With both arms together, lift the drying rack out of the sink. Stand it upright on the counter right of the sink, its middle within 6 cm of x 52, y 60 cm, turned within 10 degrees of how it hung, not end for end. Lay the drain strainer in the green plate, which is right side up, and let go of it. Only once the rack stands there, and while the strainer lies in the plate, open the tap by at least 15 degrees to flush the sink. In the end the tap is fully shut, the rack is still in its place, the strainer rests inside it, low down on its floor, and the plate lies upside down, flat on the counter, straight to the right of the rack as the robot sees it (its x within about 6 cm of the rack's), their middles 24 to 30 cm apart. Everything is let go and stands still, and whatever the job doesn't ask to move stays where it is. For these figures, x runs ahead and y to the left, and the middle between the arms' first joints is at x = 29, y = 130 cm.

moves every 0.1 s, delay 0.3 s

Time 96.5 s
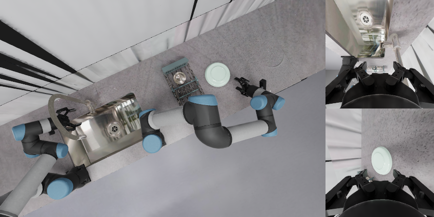C585 R618771316452567556543574449085 L364753259564570530457500590085

hold
hold
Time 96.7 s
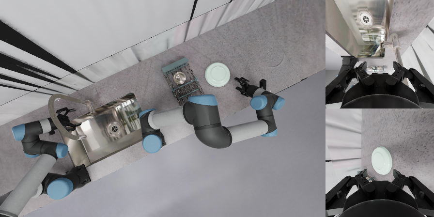C585 R618771316452567556543574449085 L364753259564570530457500590085

done
